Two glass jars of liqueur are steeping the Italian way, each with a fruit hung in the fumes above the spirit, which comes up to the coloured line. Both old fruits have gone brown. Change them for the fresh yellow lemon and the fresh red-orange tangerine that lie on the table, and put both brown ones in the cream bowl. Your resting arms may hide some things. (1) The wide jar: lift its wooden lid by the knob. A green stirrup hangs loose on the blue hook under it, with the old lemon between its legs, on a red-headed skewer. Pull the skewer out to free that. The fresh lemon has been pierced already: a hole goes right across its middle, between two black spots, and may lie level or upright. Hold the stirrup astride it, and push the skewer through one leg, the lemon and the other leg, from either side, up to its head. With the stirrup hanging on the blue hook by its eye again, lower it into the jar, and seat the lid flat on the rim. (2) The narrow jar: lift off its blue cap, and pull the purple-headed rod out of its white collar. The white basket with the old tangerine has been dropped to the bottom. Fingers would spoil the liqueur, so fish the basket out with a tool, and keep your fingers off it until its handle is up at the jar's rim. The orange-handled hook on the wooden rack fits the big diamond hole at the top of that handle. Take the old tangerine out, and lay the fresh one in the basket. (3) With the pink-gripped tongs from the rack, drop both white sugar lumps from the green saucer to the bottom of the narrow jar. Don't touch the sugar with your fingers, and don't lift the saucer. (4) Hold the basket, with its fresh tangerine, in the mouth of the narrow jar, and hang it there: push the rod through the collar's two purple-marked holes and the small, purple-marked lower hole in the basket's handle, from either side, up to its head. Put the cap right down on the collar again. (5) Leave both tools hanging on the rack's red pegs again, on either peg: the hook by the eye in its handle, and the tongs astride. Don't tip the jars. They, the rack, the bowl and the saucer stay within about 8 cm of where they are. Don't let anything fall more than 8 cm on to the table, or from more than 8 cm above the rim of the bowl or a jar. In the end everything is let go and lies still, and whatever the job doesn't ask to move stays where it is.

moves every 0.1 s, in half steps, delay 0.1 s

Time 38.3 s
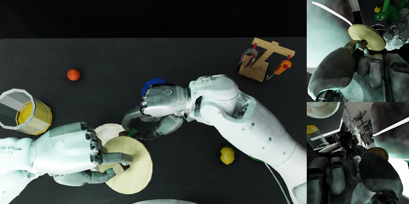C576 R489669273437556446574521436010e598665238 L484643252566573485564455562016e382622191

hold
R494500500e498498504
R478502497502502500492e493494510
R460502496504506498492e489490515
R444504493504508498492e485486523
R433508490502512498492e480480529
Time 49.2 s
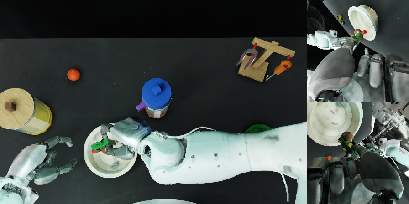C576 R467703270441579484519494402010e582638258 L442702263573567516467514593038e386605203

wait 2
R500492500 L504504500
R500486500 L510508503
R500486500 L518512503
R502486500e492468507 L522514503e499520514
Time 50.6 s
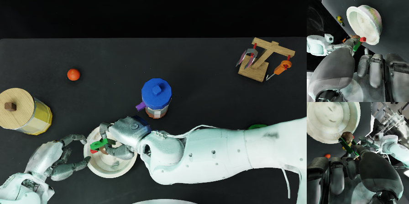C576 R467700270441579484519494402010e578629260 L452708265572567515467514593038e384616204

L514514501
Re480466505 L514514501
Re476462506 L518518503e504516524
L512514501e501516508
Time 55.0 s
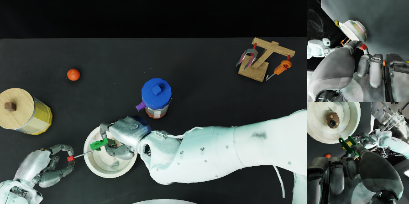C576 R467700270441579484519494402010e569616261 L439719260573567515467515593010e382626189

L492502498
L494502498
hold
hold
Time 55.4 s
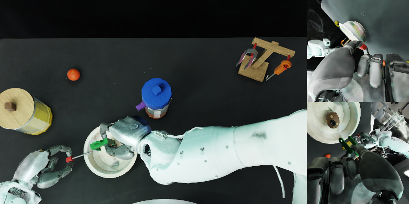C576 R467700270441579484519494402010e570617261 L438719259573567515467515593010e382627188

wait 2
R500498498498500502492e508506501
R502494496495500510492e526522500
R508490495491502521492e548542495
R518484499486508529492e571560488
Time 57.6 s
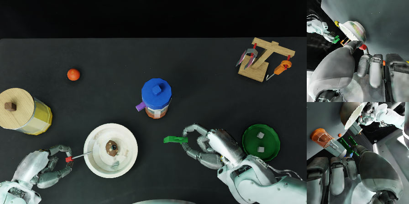C576 R523699272409539513485497401010e626645215 L438719259573567515467515593010e382627188

hold
R514506499e502498492
R544516499500504496492e512492473
R582530495501510492492e519480451
R615540487501510486492e524466437
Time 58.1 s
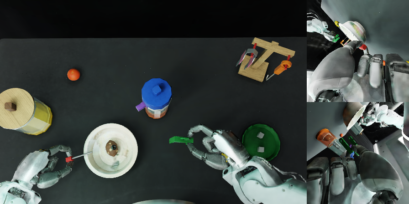C576 R527701271410540514484498401010e628644212 L438719259573567515467515593010e382627188

R634540478499508480492e524450433
R634534468497506478492e520438441
R623526464497502478492e513436455
R596516468499498480492e506446470
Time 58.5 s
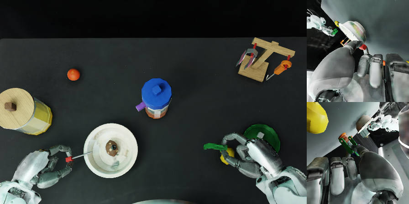C576 R553708267416552519478500402010e632634199 L438719259573567515467515593010e382627188

R557508480499498488492e503464484
R523504491e500486496
R504502496
R500500500
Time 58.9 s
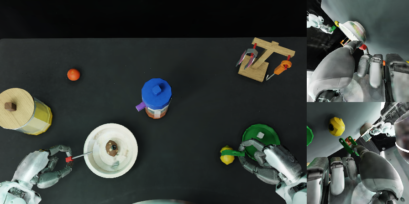C576 R567711262421559518479501402010e633627195 L438719259573567515467515593010e382627188

hold
hold
L505496508e500498506
L520484527498504502492e501492522
L543470547492508503492e501486542
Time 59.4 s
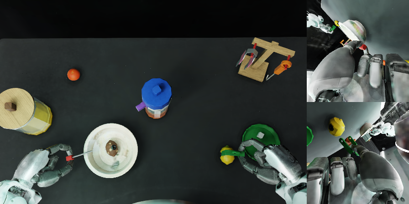C576 R567711262421559518479501402010e633627195 L438719260573567515467515593010e382627188

L566454564490512503492e506476565
L588444566490518507492e513468581
L609438553485524511492e520460591
L624432534485528517492e530452596
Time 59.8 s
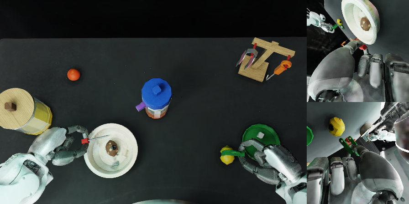C576 R567711262421559518479501402010e633627195 L455708274571571501477522595010e384620204

L630434508485530523492e542448595
L625442482486534529492e551444589
L611450459488536533492e557444582
L592460444490534535492e560446570
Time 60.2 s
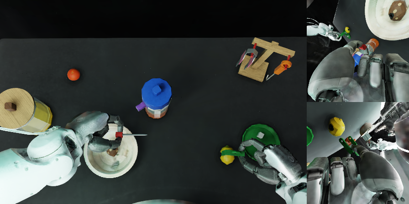C576 R567711262421559518479501402010e633627195 L481695274554581478494530595010e393610223

L570470438494530536492e560450558
L548478441498526532492e553458543
L531486454500522524493e540470529
L516492473501512514493e525484518
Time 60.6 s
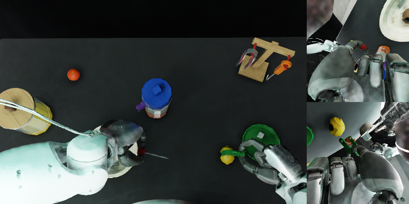C576 R567711262421559518479501402010e633627195 L495689262528590466506534594010e404600234

L505498490500504506493e510494507
hold
hold
hold
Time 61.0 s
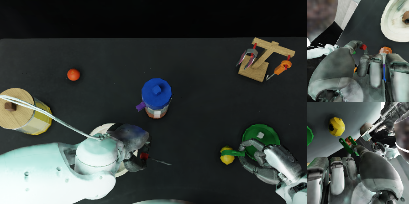C576 R567711262421559518479501402010e633627195 L496689259522591465508534594010e407599236

hold
L504504502e502504504
L515518513498498498493e511518519
L531538524496494494493e524536536
L548556529495494490493e535556548
L564570526493492488493e545574555
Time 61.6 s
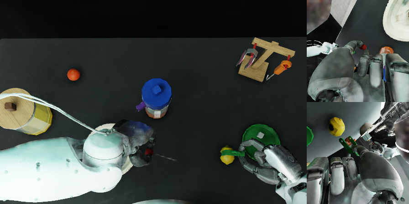C576 R567711262421559518479501402010e633627195 L501694263526590464506535593010e411605241

L577580519491490485493e551590551
L585586511489490483493e553604543
L588584500489488483493e554608531
L585578491489486483493e553602517
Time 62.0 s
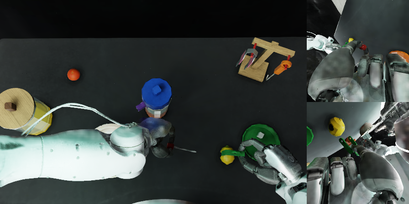C576 R567711262421559518479501402010e633627195 L517711268539583461503541591010e421623251

L575566487489488485493e546590507
L559550486491490487493e536570500
L535528490495494492493e520542497
L512510495e508516499
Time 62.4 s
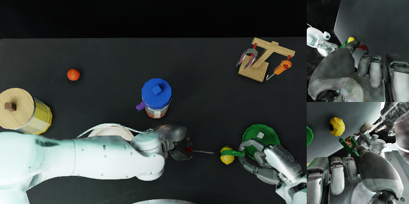C576 R567711262421559518479501402010e633627195 L531724265550576459500547588010e429640253

hold
hold
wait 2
R500508500 L502506500
R502518500502498498492 L504510500
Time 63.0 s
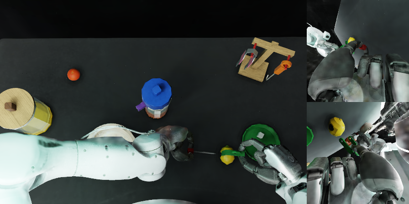C576 R567711262422559518479501402010e633627195 L532725265551576459500548588010e430641253

R500520498 L504512500500498502493e521484511
R498512498 L502508500e523474515
R498510500 L502506502
R498514500 L502510500
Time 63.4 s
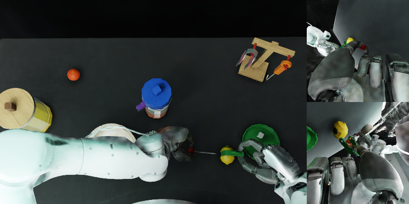C576 R567714262422560518480502402010e633629196 L532726265551576460499547588010e434639254

R498514498 L502510498
R498510498 L502508498e523480511
R500510500 L502508500e527474514
R500510500 L502506502
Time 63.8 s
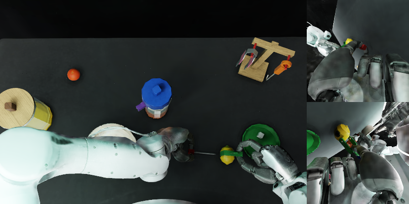C576 R567717263422560518480502402010e633631197 L533729265551576460498548588010e436638255

R498508498 L502508500
R498508498 L502506500
R498508500 L502506500e520484507
R498506500 L500506500e523480509
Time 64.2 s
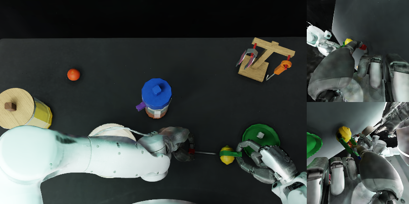C576 R567719263422560518480502402010e633633197 L533730265551576460498548588010e439637256

R500504498
R500506498 L502504500500498500493
R498506500 L502504500
R498506500 L500506500e516490505
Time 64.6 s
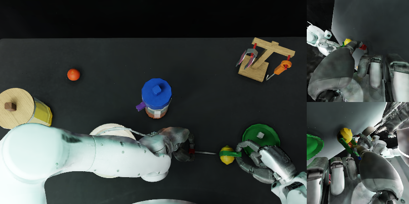C576 R567720262422560517480502402010e632634198 L533731265551576460498547588010e442635257

R500508498 L500506500e518488505
R500508498 L502504500
R498506500 L502506500
R498506500 L502506500
